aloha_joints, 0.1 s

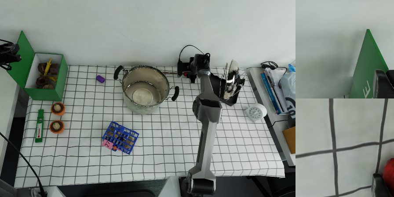R joints -9 152 -138 -4 61 -95, 578 -421 19, 30 -13 -95, 95 -6 31, 29. L joints 24 107 -82 -83 36 90, 536 380 252, 89 -25 -39, -23 -97 10, 24. Camera -1 12 864, 44 -19 -88, -10 -98 16
[0.416, 1.872, -1.426, -1.454, 0.628, 1.567, 0.24, -0.155, 2.652, -2.408, -0.067, 1.073, -1.656, 0.29]

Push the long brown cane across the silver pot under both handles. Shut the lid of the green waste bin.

[0.294, 1.796, -1.341, -1.440, 0.422, 1.721, 0.24, -0.153, 2.651, -2.401, -0.069, 1.076, -1.655, 0.00]
